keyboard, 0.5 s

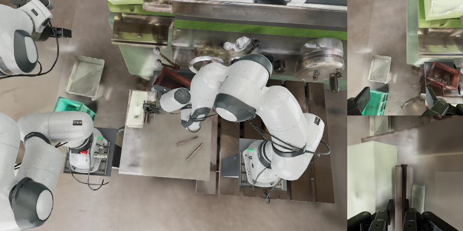R -120 1207 343, -48 88 6, 87 48 -11, 22. L -434 779 528, 4 88 48, 100 0 -8, 89. Camera 1242, 1 97 26, 100 -1 0

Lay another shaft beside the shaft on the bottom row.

R> d26 r28 s4 x8
